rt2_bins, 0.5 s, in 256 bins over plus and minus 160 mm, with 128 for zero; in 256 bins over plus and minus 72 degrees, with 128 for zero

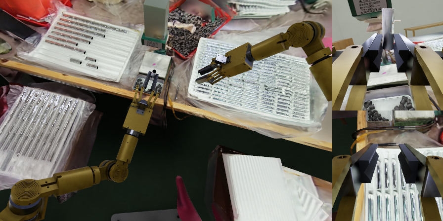R 628 -245 144, 21 52 -83, 93 -36 1, 29. L 634 -57 144, 93 -35 11, -33 -93 -18, 15. Camera 151 -36 915, 40 -7 -91, -8 -100 5

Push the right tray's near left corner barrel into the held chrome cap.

0 107 107 115 130 128 133 170 128 128 128 128 128 128 255
